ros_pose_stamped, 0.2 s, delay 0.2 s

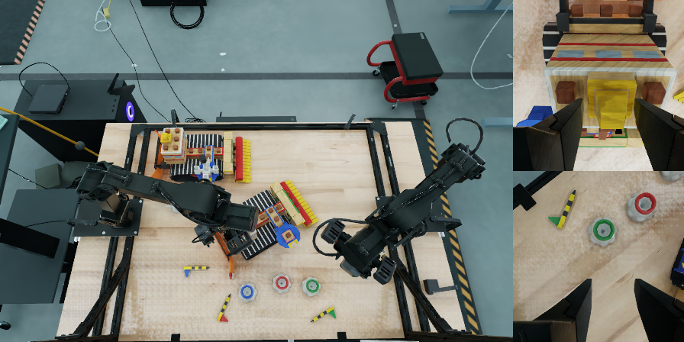R -175 -209 221, -20 24 -95, 63 77 7, 30. L -64 72 184, 13 -24 -96, 86 50 -1, 37. Camera -304 19 1016, 43 -1 -90, -1 -100 0
right_pose: {position: {x: -0.1752, y: -0.2090, z: 0.2214}, orientation: {x: -0.327, y: -0.932, z: -0.083, w: 0.134}}
right_gripper: {position: 0.0301}
left_pose: {position: {x: -0.0641, y: 0.0717, z: 0.1841}, orientation: {x: 0.493, y: 0.859, z: -0.071, w: 0.115}}
left_gripper: {position: 0.0373}

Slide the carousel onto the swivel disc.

right_pose: {position: {x: -0.1753, y: -0.2089, z: 0.2214}, orientation: {x: -0.328, y: -0.932, z: -0.083, w: 0.134}}
right_gripper: {position: 0.0306}
left_pose: {position: {x: -0.0698, y: 0.0823, z: 0.2245}, orientation: {x: 0.493, y: 0.860, z: -0.067, w: 0.113}}
left_gripper: {position: 0.0362}
